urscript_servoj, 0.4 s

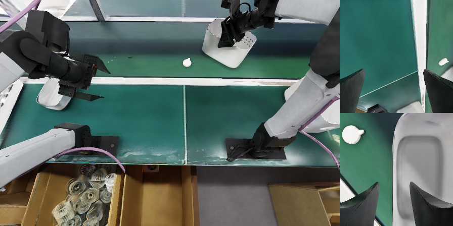R joints 3 108 81 -30 -32 -39, 443 -214 116, 43 56 -71, 78 -62 -1, 45. L joints -7 55 48 -62 1 -84, 195 248 149, 35 -6 -94, 91 -22 35, 86. Camera -87 2 567, 38 1 -92, 2 -100 -1
servoj([0.0567, 1.8793, 1.4116, -0.5260, -0.5610, -0.6734]) # right
rq_move(123) # right
servoj([-0.1275, 0.9642, 0.8336, -1.0856, 0.0102, -1.4726]) # left
rq_move(2) # left

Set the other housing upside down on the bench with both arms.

servoj([0.0752, 1.9162, 1.4427, -0.5605, -0.5044, -0.6829]) # right
rq_move(120) # right
rq_move(0) # left
